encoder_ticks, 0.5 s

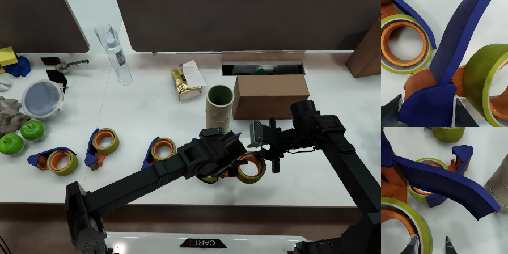R joints 5 90 71 -62 -43 -76, 297 -159 160, 7 70 -71, 100 -9 1, 22. L joints -60 106 99 -61 -10 -59, 243 -59 158, 29 -23 -93, -1 -97 24, 41. Camera -2 5 852, 48 3 -88, 2 -100 -3
2102,3070,2859,1346,1557,1185,22,1368,3259,3176,1358,1933,1376,41

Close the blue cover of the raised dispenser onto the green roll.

2031,3053,2981,1232,1560,1226,60,1340,3272,3183,1357,1867,1402,0
